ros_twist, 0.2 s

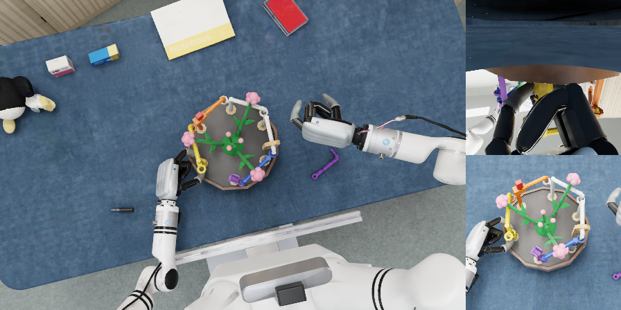R 381 -189 222, 74 -12 -66, 2 99 -15, 48, tips -23 95 124, -38 136 140, -30 83 79, -44 83 63, -60 81 54. L 315 105 70, 19 -98 -1, 98 19 0, 23, tips 17 98 120, 42 120 139, 32 81 77, 43 81 61, 56 86 48. Camera 225 42 1008, 10 -2 -99, -24 -97 0

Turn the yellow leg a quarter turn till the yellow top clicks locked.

right_twist: {linear: {x: 0.000, y: 0.000, z: 0.000}, angular: {x: 0.00, y: 0.00, z: 0.00}}
right_gripper: {position: 0.052}
right_thumb: {thumb_x: 0.000, thumb_y: 0.000, thumb_z: 0.000}
right_index: {index_x: 0.000, index_y: 0.000, index_z: 0.000}
right_middle: {middle_x: 0.000, middle_y: 0.000, middle_z: 0.000}
right_ring: {ring_x: 0.000, ring_y: 0.000, ring_z: 0.000}
right_little: {little_x: 0.000, little_y: 0.000, little_z: 0.000}
left_twist: {linear: {x: 0.000, y: 0.000, z: 0.000}, angular: {x: 0.00, y: -0.01, z: 0.00}}
left_gripper: {position: 0.040}
left_thumb: {thumb_x: 0.000, thumb_y: 0.000, thumb_z: 0.000}
left_index: {index_x: 0.000, index_y: 0.000, index_z: 0.000}
left_middle: {middle_x: 0.000, middle_y: 0.000, middle_z: 0.000}
left_ring: {ring_x: 0.000, ring_y: 0.000, ring_z: 0.000}
left_little: {little_x: 0.000, little_y: 0.000, little_z: 0.000}
